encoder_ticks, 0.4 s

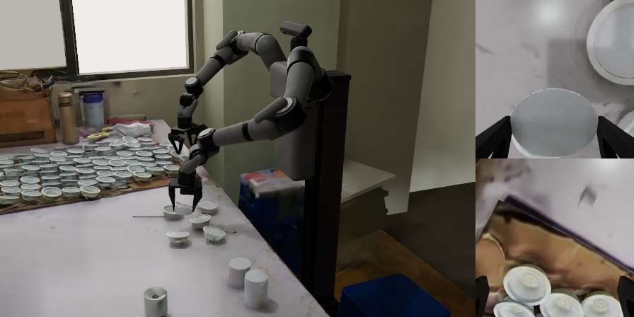R joints -60 82 -76 -119 -22 -7 -60, 329 -275 154, 0 0 -100, 79 61 0, 90. L joints -53 46 -72 -104 -14 36 -56, 450 134 94, 12 -4 -99, -97 22 -12, 60. Camera 845 1693 849, -33 -88 -34, -94 35 0
1368,2985,1180,693,1793,1973,1364,90,1445,2567,1233,870,1888,2463,1406,60

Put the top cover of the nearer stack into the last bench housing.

1368,2985,1180,693,1793,1973,1364,90,1444,2479,1225,899,1863,2512,1393,59
